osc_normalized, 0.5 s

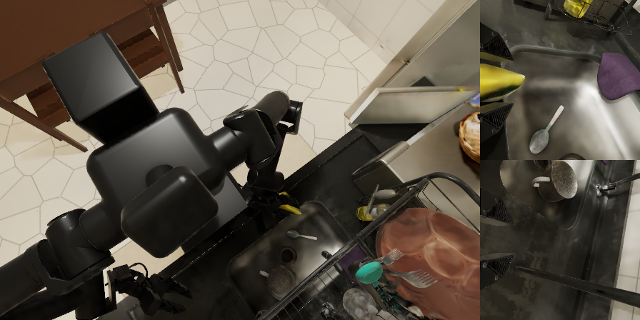R 253 -205 173, 68 32 -67, 42 -91 0, 36. L 215 331 42, 55 54 -64, 4 -78 -63, 54. Camera 198 63 1181, -25 17 -95, 57 82 0

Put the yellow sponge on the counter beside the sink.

[0.000, 0.000, 0.000, 0.000, 0.000, 0.000, 0.29, -0.115, 0.018, 0.022, -0.148, -0.292, -0.265, -0.22]
